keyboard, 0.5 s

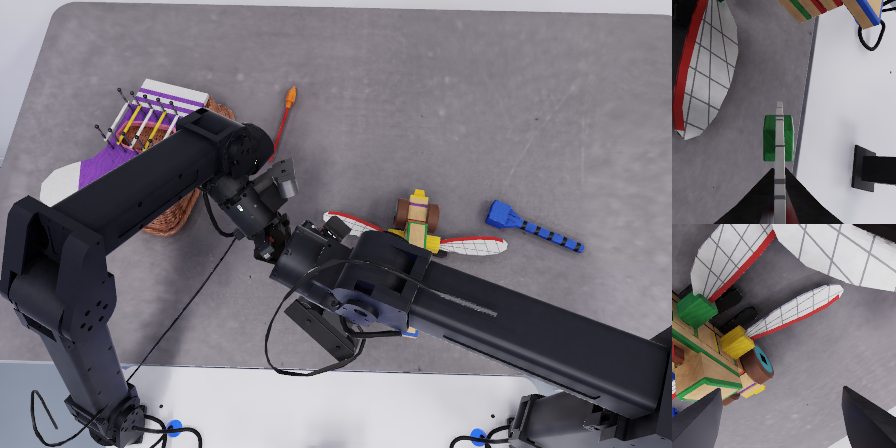R 31 642 228, 4 86 52, -75 -32 58, 57. L -57 706 236, 57 64 -51, 13 -69 -71, 3. Camera 824, 0 92 39, 100 0 0

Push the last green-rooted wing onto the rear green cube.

R> d20 f1 w14 k5 e27 j11 L> d3 r6 w2 i2 q7 l2 x3
